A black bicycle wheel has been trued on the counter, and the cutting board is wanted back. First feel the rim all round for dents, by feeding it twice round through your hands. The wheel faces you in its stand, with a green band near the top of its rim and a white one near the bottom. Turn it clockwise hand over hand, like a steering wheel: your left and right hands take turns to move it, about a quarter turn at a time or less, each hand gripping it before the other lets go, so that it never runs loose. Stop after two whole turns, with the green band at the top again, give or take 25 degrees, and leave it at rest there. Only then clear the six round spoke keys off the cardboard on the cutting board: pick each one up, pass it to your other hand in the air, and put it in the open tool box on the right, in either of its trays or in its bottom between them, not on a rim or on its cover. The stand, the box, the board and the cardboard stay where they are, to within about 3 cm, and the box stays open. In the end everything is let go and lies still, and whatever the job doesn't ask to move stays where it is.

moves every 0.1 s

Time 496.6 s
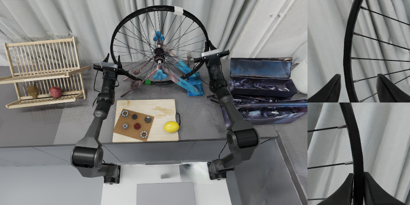C560 R567634416491473596597476502011 L449640402504478598597523501042

R513571504499498535490 L489570508501502459500
R506567504500499533490 L496565510501501465500
R500563503500499531490 L500559511500500470500
R497551503500499525490 L502546509500499478500
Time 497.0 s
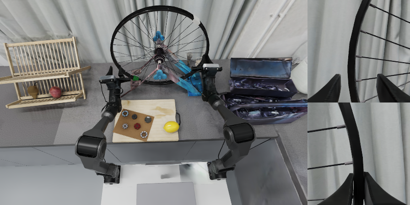C560 R569655416502473596599511501011 L447661404494477597599484502042

R496540502500499520490 L503537507500499483500
R496524502500499512490 L504531506501499488500
R498512501500499507490 L504529505501499490500
R499506501500499503490 L503521503500500494500
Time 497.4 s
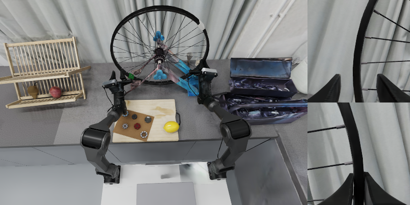C560 R569662416505474596597522501011 L447670405488477597595470504042

R499504501 L503512502
R499504501 L502505506
R499504501 L503502512
R499504501 L502499520
